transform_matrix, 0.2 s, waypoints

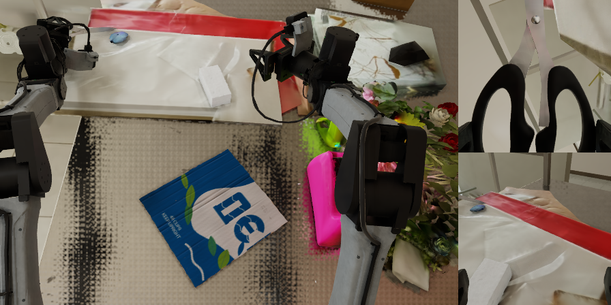R 645 -157 180, 76 61 -21, 63 -78 -1, 98. L 731 375 95, 96 20 -19, -24 26 -93, 85. Camera 10 -3 714, 53 -9 -84, -1 -100 9
right matrix: 0.172 0.625 0.761 0.645 0.121 -0.780 0.614 -0.157 0.978 -0.014 -0.209 0.180; gripper: 0.098
left matrix: 0.140 -0.244 0.960 0.731 -0.944 0.260 0.204 0.375 -0.300 -0.934 -0.194 0.095; gripper: 0.085

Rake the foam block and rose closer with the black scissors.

right matrix: 0.172 0.625 0.762 0.645 0.122 -0.781 0.613 -0.157 0.978 -0.013 -0.210 0.180
left matrix: 0.128 -0.245 0.961 0.723 -0.941 0.277 0.195 0.360 -0.314 -0.929 -0.195 0.103; gripper: 0.043
